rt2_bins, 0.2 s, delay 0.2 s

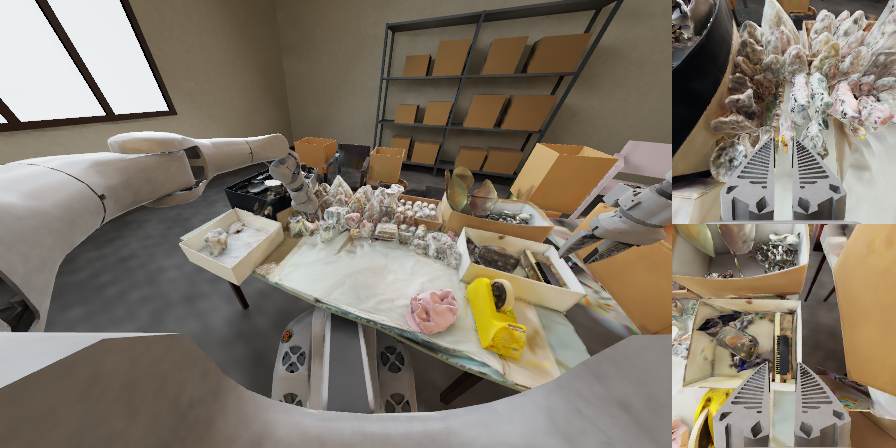R 164 -685 180, 23 -10 -97, -41 -91 0, 48. L 479 125 103, 43 -16 -89, -35 -94 0, 32. Base. Camera -234 23 587, 81 0 -58, 0 -100 -1

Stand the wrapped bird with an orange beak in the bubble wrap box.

0 128 128 128 128 128 128 149 129 127 125 128 128 128 188 128 128 128
